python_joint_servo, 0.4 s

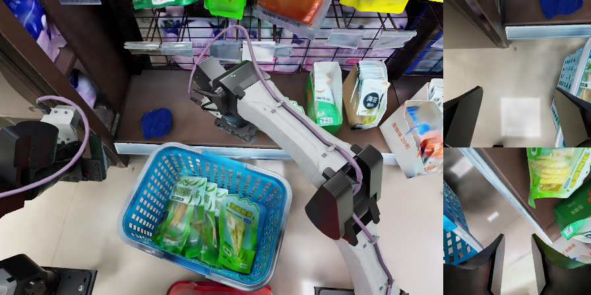R joints 42 135 133 -78 20 -20, 386 -114 132, 34 -15 -93, 81 -46 37, 33. L joints -27 60 45 -31 -20 -17, 273 284 158, 74 1 -67, -2 -100 -3, 87. Camera 37 -68 710, 46 6 -89, 7 -100 -3
right.servo_j([0.730, 2.361, 2.315, -1.368, 0.345, -0.356])
right.gripper.move(0.033)
left.servo_j([-0.476, 1.048, 0.784, -0.535, -0.353, -0.297])
left.gripper.move(0.087)

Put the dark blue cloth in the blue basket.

right.servo_j([0.728, 2.405, 2.335, -1.360, 0.377, -0.425])
right.gripper.move(0.031)
left.servo_j([-0.590, 1.320, 0.931, -0.422, -0.517, -0.472])
